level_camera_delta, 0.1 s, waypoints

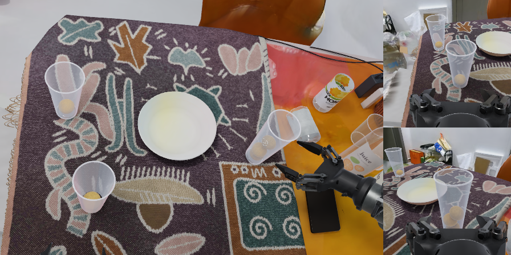R 426 753 377, -63 48 61, 70 0 72, 89. L -16 743 140, 2 58 81, 100 2 -3, 89. Camera 865, 22 85 47, 97 -25 0

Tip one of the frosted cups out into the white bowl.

R478515521500500500500
